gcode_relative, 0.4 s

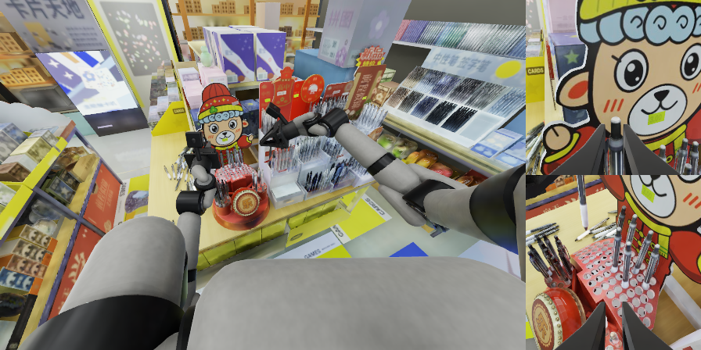R 579 46 332, 12 84 -53, 99 -15 -1, 11. L 559 242 336, 100 4 6, 4 -100 0, 11. Base. Camera 64 63 676, 71 -3 -71, -2 -100 2

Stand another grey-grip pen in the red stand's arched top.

T1 G91 G1 X0.0 Y0.0 Z0.0 A0.0 B0.0 C0.0 S11.1
T2 G91 G1 X12.3 Y-31.1 Z4.2 A0.5 B-1.8 C0.7 S0.0
